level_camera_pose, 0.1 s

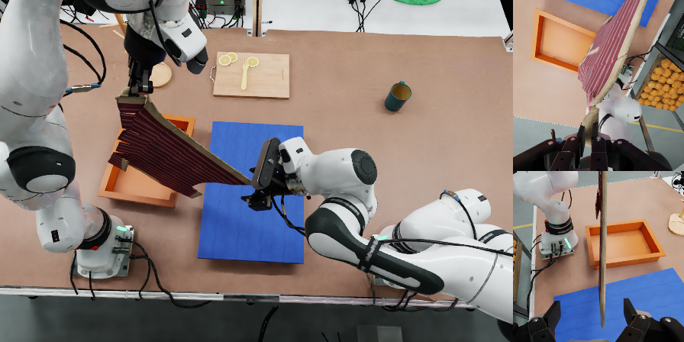R -4 871 335, -64 74 18, 27 0 96, 79. L -238 601 437, -43 90 -11, 24 0 -97, 12. Camera 1282, 2 92 40, 100 -2 0
R499718334436574518527500596079 L440650359457590489524500403012

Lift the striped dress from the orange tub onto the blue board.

R498718336434573520528500596039 L440650359457590489524500403000
